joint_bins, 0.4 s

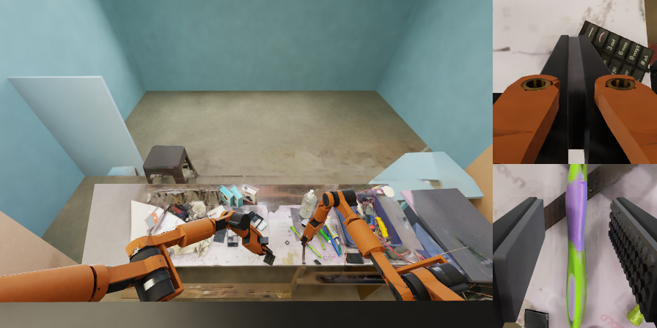R joints 134 -83 -111 -41 20 81 -32, 489 -273 29, 1 2 -100, 65 -76 -1, 33. L joints -119 -115 142 -21 -44 39 64, 441 -99 22, -2 -52 -85, -100 3 0, 0. Torso joints 150. Base. Camera 54 1 956, 71 0 -71, 0 -100 0

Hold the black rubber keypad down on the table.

131 126 127 136 127 125 128 97 126 127 134 133 119 124 131 0 128 128 128 128
